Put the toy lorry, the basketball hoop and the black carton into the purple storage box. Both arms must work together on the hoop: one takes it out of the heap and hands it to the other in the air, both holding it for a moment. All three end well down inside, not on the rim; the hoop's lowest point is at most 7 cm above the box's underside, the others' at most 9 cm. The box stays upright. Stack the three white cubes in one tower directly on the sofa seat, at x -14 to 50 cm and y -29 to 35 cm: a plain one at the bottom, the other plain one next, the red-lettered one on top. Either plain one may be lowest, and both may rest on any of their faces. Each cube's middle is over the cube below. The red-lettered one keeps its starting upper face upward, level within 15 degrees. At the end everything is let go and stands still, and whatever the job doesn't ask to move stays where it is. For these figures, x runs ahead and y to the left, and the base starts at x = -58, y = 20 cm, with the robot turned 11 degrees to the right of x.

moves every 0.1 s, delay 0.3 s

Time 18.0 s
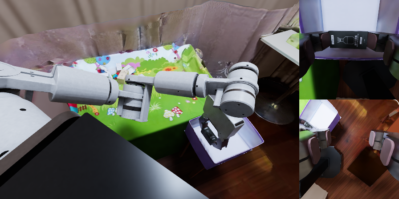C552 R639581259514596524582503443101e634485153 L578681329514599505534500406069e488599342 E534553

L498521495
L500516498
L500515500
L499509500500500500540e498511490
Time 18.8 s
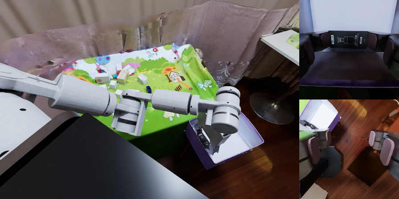C552 R639581259514596524582503443101e634485153 L577698329514599506534501406099e484611336 E534553

L500498500500500500505
hold
hold
hold
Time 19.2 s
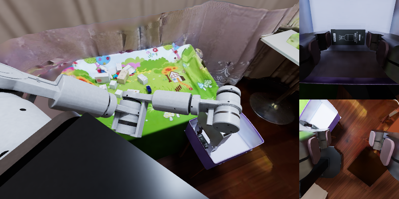C552 R639581259514596524582503443101e634485153 L577697329513599505534500406101e484611335 E534553

hold
hold
hold
hold
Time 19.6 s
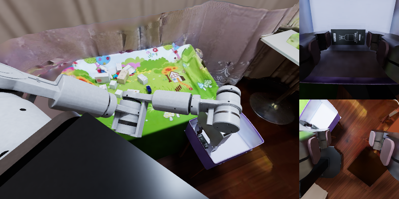C552 R639581259514596524582503443101e634485153 L577697329513599505534500406102e485610335 E534553

hold
L500488500
L501476500
L502461499
L501451500
L500442503500499499500
L497437507501498500500
L486442516502493500500
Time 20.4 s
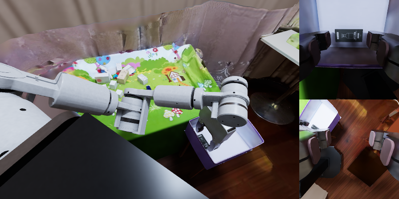C552 R639581259514596524582503443101e634485153 L577683329513599505534500406101e488604337 E534553

L476447526503488501500
L466464533503484502500
L460476538503481502500e487491524
L455488541503480503500e481497527
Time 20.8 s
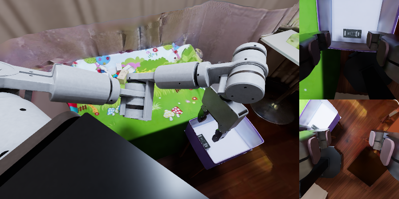C552 R639581259514596524582503443101e634485153 L570659335511599508543503410101e489593344 E534553

L454493545504479503500
L453497543504479503500
L453497542504479503500
L453497542503479502500e479503521
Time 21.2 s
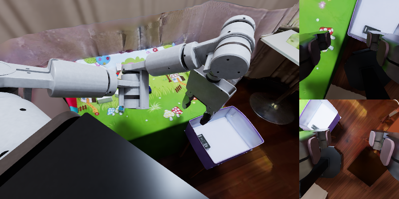C552 R639581259514596524582503443101e634485153 L552652352503599516568509428101e484591352 E534553

L453497542503479502500e477501522
L452497544504479503500
L453496543504479503500
L453496543503479503500
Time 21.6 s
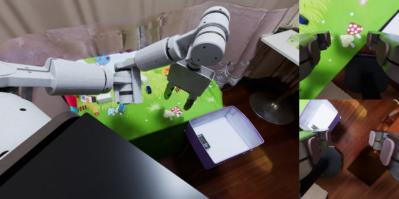C552 R639581259514596524582503443101e634485153 L529651372492597521589516457101e475594360 E534553

L453497542503479503500
L452497542503478503500
L452497543503478503500e475492520
L452496543504478503500e474490520
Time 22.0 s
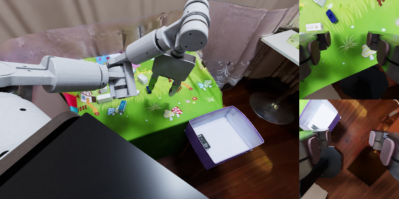C552 R639581259514596524582503443101e634485153 L512649387483596522596521483101e467594366 E534553

L451495543504479503500
L452496543503479503500
L452497543503478503500
L451498541503479503500
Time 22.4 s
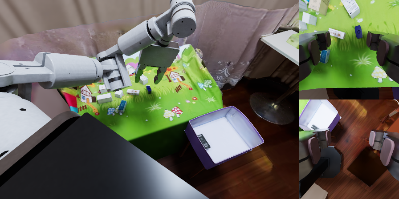C552 R639581259514596524582503443101e634485153 L492647405472594520595526515101e458591373 E534553

L451500540503480503500
L451503537503482503494
L451505535503483503494
L451508532503484502495
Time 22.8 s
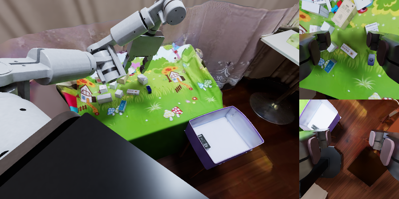C552 R639581259514596524582503443101e634485153 L472647422463592514585528545101e448587379 E534553

L452509531502486502493
L454511528502487502493
L456511526502488502500
L464509520501490502500
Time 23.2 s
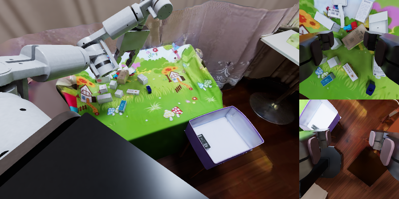C552 R639581259514596524582503443101e634485153 L452650436457590508571528564085e439584382 E534553

L472506515501492501495
L486503508501496500500e500500500
L495500502e503503499
hold
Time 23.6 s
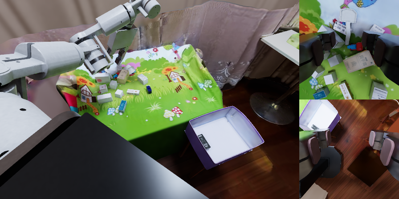C552 R639581259514596524582503444101e634485153 L437654445454589503560528575074e434581384 E534553

hold
hold
hold
hold
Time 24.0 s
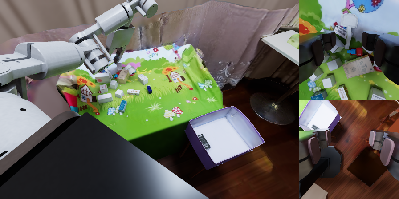C552 R639581259514596524582503443101e634485153 L436654446454589503559528576076e434581384 E534553

hold
hold
hold
hold
